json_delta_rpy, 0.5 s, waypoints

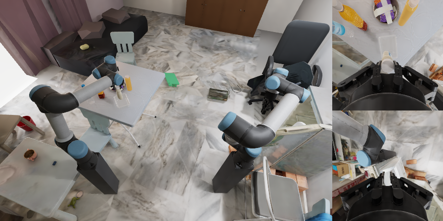R 211 -688 1099, -33 8 -94, 91 -24 -34, 18. L 543 406 1010, 1 2 -100, 29 -96 -2, 36. Camera -540 0 2066, 62 -1 -79, -1 -100 0

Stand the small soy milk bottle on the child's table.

{"left": {"position": {"x": -115.5, "y": 104.1, "z": 4.5}, "rotation": {"roll": 0.3, "pitch": -2.3, "yaw": 18.8}, "grip": 0.00}}
